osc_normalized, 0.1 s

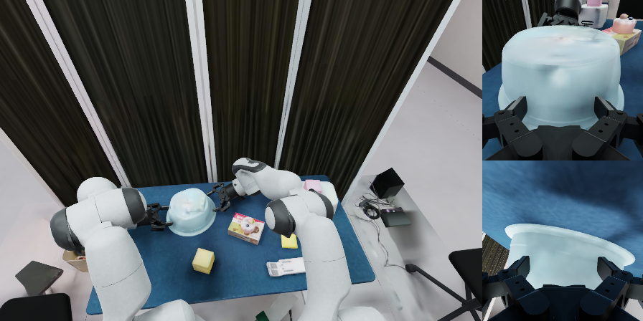R 615 147 39, -22 85 -49, -90 -36 -22, 85. L 533 341 49, 36 -85 -40, -92 -39 0, 85. Camera -111 20 1106, 69 -2 -72, -1 -100 2

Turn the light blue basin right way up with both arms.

[-0.010, 0.014, 0.005, 0.000, 0.000, 0.000, -1.00, 0.005, -0.020, 0.002, 0.000, 0.000, 0.000, -0.99]
